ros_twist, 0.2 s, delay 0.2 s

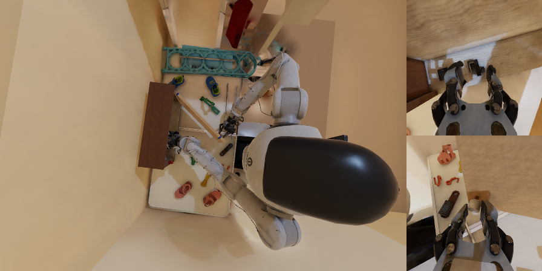R 206 -111 86, 41 86 -31, 90 -43 0, 28. L 559 -65 111, 72 -18 -67, -25 -97 -2, 50. Camera 323 -55 1189, 1 -4 -100, -99 -12 0

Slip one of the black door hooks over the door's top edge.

right_twist: {linear: {x: 0.000, y: 0.000, z: 0.000}, angular: {x: 0.00, y: 0.00, z: 0.00}}
right_gripper: {position: 0.012}
left_twist: {linear: {x: 0.020, y: 0.012, z: 0.004}, angular: {x: 0.00, y: -0.05, z: 0.06}}
left_gripper: {position: 0.049}
